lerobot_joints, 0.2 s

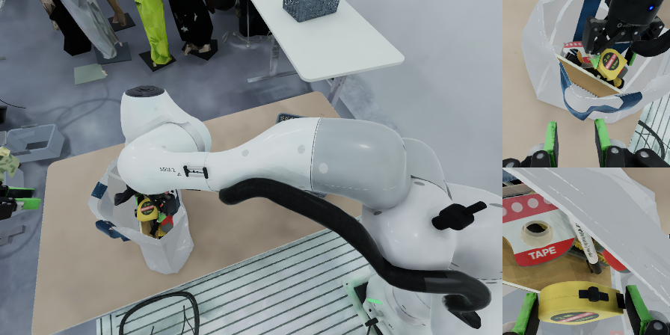R joints 38 35 13 -73 17 112 96, 441 203 167, -21 32 -93, -79 -61 -3, 70. L joints -47 -39 47 -125 -7 111 53, 467 381 339, 17 -57 -81, -85 -51 17, 33. Camera 133 20 774, 48 -17 -86, -35 -94 -1
{"right_j1.pos": 38.4, "right_j2.pos": 35.2, "right_j3.pos": 13.2, "right_j4.pos": -72.7, "right_j5.pos": 16.5, "right_j6.pos": 112.0, "right_j7.pos": 95.6, "right_grip.pos": 85, "left_j1.pos": -46.7, "left_j2.pos": -39.0, "left_j3.pos": 47.1, "left_j4.pos": -125.5, "left_j5.pos": -7.2, "left_j6.pos": 111.1, "left_j7.pos": 53.3, "left_grip.pos": 40}

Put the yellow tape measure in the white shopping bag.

{"right_j1.pos": 38.4, "right_j2.pos": 35.3, "right_j3.pos": 13.2, "right_j4.pos": -72.0, "right_j5.pos": 16.5, "right_j6.pos": 111.5, "right_j7.pos": 95.8, "right_grip.pos": 36, "left_j1.pos": -46.7, "left_j2.pos": -39.0, "left_j3.pos": 47.1, "left_j4.pos": -125.5, "left_j5.pos": -7.2, "left_j6.pos": 111.1, "left_j7.pos": 53.3, "left_grip.pos": 40}
